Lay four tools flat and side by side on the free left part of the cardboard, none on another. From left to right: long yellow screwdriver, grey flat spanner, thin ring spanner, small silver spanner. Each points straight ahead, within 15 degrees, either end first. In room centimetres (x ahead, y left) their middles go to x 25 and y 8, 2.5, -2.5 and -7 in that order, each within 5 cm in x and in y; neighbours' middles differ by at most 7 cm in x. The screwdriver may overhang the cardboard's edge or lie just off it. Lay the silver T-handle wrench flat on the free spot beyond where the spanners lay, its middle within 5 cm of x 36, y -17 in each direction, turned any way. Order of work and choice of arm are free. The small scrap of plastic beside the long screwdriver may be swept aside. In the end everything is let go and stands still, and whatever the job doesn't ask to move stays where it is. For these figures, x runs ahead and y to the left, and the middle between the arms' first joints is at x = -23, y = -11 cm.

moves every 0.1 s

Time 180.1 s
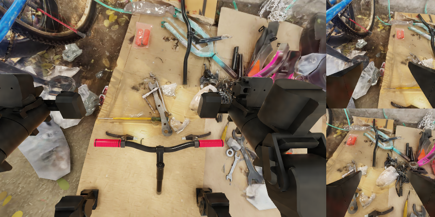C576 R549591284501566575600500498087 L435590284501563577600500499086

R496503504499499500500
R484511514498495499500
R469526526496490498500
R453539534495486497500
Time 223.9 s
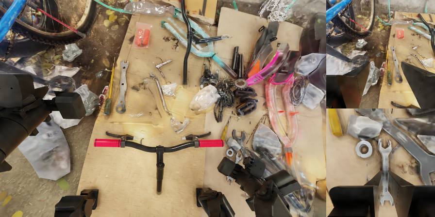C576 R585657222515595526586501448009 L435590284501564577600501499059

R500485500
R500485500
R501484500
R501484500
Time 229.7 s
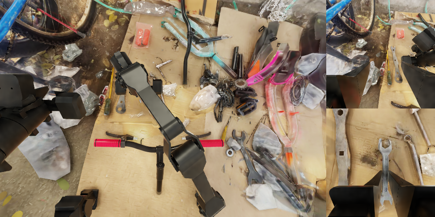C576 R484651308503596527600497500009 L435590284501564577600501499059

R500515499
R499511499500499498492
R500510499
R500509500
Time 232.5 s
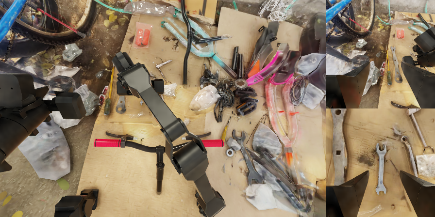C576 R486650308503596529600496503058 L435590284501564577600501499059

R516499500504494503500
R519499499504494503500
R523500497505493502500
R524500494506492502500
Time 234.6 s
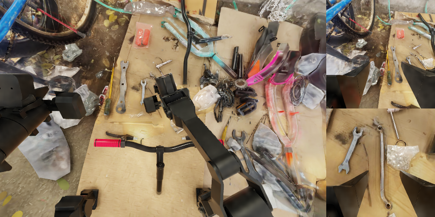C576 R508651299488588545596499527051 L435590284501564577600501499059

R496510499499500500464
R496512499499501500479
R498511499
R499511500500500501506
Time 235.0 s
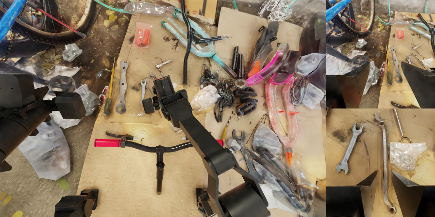C576 R507655298488589545596500527023 L435590284501564577600501499059

R499511501
R500510500
R500504500500500500479
R500501500500500500479
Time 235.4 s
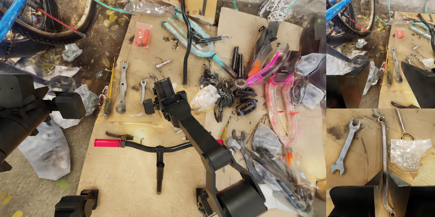C576 R507658299488588545596500526007 L435590284501564577600501499059

R500500500500500500492
R500500500500500500494
R500500500500500500494
R500501500500500500494
R500495500
R501489499
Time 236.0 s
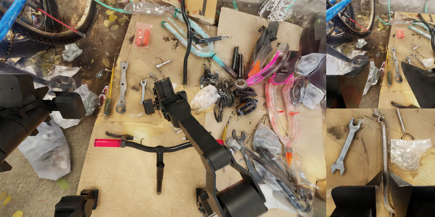C576 R507657298488589545596500526006 L435590284501564577600501499059

R500484500
R500483501
R500484500
R500488501
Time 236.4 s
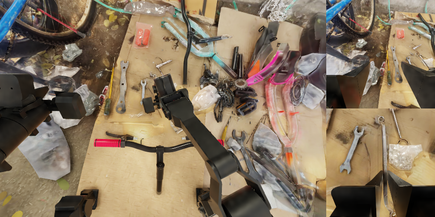C576 R507651298488589545596500527006 L435590284501564577600501499059

R500494501
R500498500
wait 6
R499500501
R493498504499502500494
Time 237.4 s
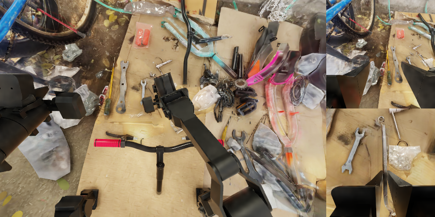C576 R507650299488589545596500527006 L435590284501564577600501499059

R485496509499504500494
R479495513498506501494
R474495515498508501494
R469495515497509501494
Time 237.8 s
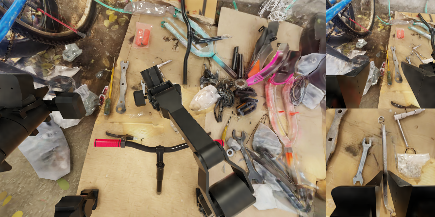C576 R498648304491590543598501518006 L435590284501564577600501499059

R465495513497509501494
R463495511498509501494
R463497508498509501494
R464499506499510501494
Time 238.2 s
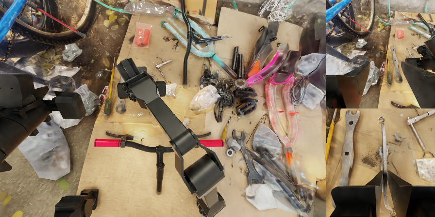C576 R483648308495591541600503506006 L435590284501564577600501499059

R468499503499509501494
R472499501500508500494
R476500499500506500494
R482500499500505500494
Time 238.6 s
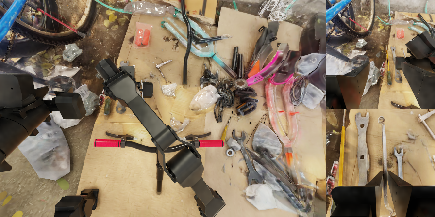C576 R472648308500591541600502496006 L435590284501564577600501499059

R490501499500503500494
R497500500
hold
hold
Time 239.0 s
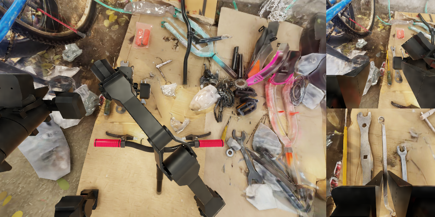C576 R471648307500591541600502494006 L435590284501564577600501499059

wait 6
R500506501499500501494
R501512502499501502494
R501514501
R501509500499500501494
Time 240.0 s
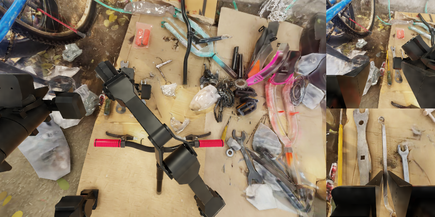C576 R471652308499592540600504493006 L435590284501564577600501499059

R500508499
R500510500
R500510499
R500508499
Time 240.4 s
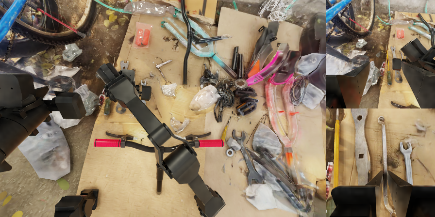C576 R471655308499592540600505493006 L435590284501564577600501499059

R501504500500500500516
R500501500500500500516
R500500499500500500515
hold
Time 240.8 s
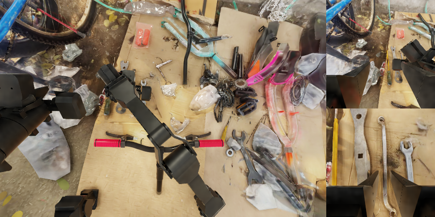C576 R471656308498592540600505493021 L435590284501564577600501499059

hold
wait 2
R500494500
R500487500
R501489500
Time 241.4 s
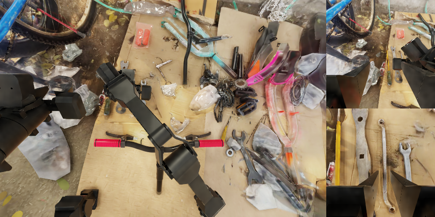C576 R471653308498592540600505493021 L435590284501564577600501499059

R501489500500500500537
R501488500500500500537
R501486500500500500523
R500491499
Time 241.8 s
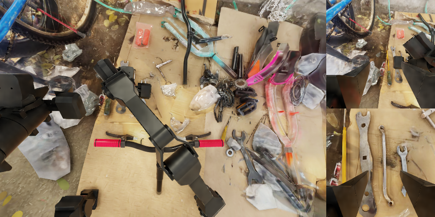C576 R471648308498592540600505493058 L435590284501564577600501499059

R499497500
hold
hold
hold
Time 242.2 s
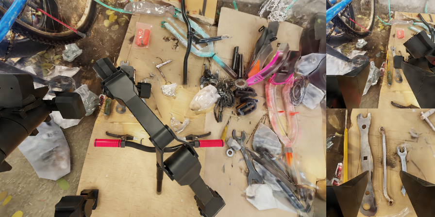C576 R471648308498592540600505493058 L435590284501564577600501499059

hold
R503496501
R512489504501500500500
R524477506502500501500
R536464508504499502500
R547456508505499503500
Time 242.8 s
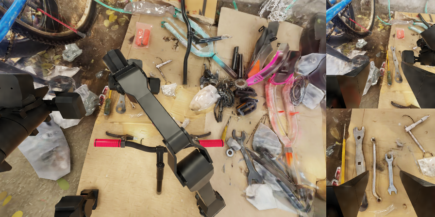C576 R482637311496590543600507494058 L435590284501564577600501499059

R557450505506499502500
R563447499508499502500
R569448492509499501500
R570449485510499500500
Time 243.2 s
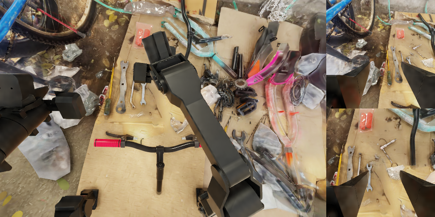C576 R508615310494584553599510496058 L435590284501564577600501499059

R569453477510499499500
R565458471511499498500
R559464467511499497500
R554471465511500496500
